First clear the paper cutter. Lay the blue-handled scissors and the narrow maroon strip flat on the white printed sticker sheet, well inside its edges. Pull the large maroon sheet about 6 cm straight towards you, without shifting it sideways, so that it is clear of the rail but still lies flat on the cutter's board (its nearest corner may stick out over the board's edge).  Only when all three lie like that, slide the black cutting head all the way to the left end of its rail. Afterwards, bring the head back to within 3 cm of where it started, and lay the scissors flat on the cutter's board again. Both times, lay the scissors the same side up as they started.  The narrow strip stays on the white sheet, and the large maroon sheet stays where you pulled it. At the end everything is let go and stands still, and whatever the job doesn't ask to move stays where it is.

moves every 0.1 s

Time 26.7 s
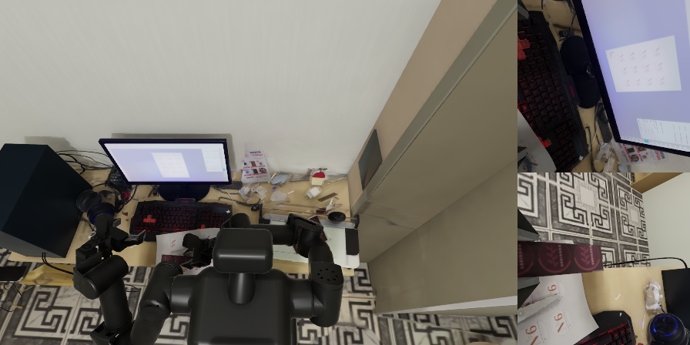C560 R427791314424564492500512599036e549759326 L385755340531558575592502460107e396770245

R509532500510490486490e489469524
R512528504508492488490e491473519
R512524506506494490490e494478514
R510518507505496493490e496484510
R506510504503497496490e497490506
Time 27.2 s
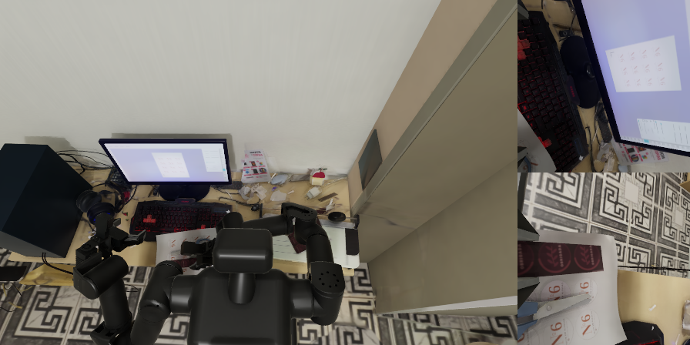C560 R431802315436577492490501599036e545748334 L385755340531558575592502460107e396770245

R503504502e499496502
hold
hold
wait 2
R498505501e498504498
R493516502e494511493
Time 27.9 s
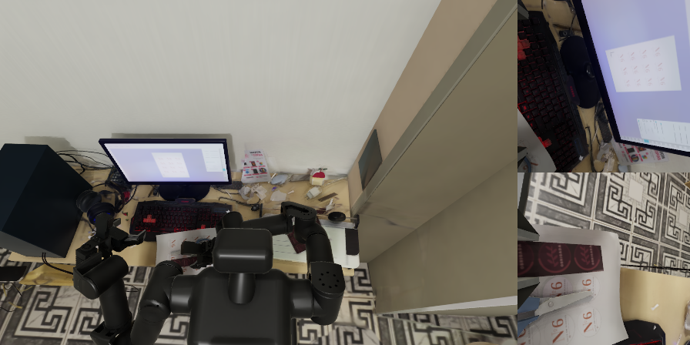C560 R431804317437578493488499599036e544748334 L385755340531558575592502460107e396770245

R489529500e491521487
R487536495e489525483
R489534492e490524483
R493524492e493517487
R497512494e497509493
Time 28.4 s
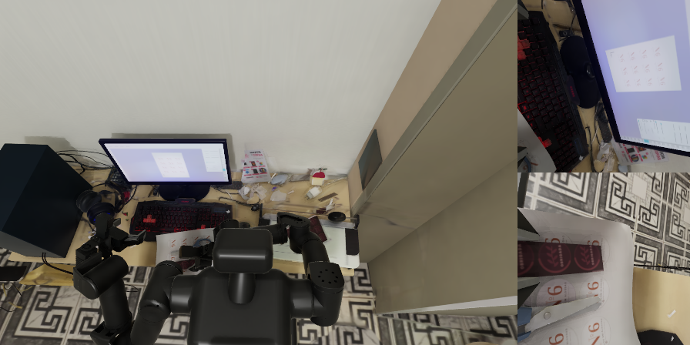C560 R427817317438578493488499599036e540757328 L385755340531558575592502460107e396770245

R498504496
R499501497
R499501497
R499501497
R499501497
R500500498
hold
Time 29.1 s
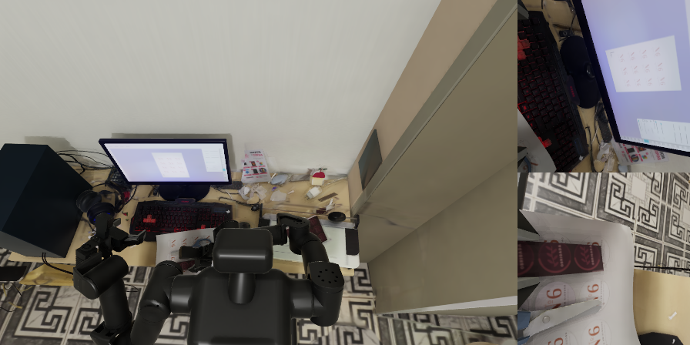C560 R427818316437578493488500599036e540757328 L385755340531558575592502460107e396770245

hold
hold
R500500499500499500531
R500500499500499500531
R500500501500500500524
R500499501500500500507
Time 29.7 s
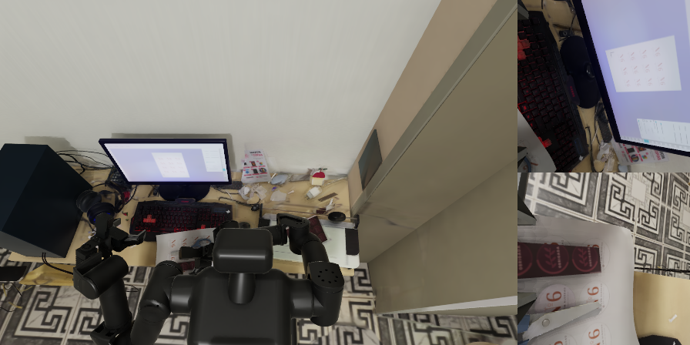C560 R427818316438578492488500599065e540757328 L385755340531558575592502460107e396770245

hold
hold
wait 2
R508476500
R517453500
R511462503
